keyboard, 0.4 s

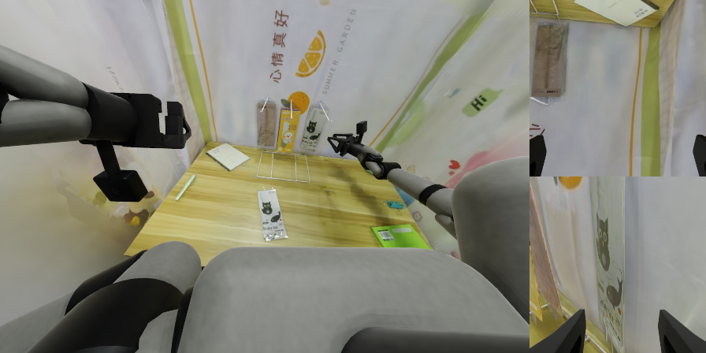R 328 348 600, -64 0 77, 77 1 64, 45. L -186 149 256, 1 61 79, -100 1 1, 89. Base. Camera 511, 3 72 70, 100 -5 0

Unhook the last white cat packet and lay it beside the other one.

R> a13 r1 w13 e1 l1
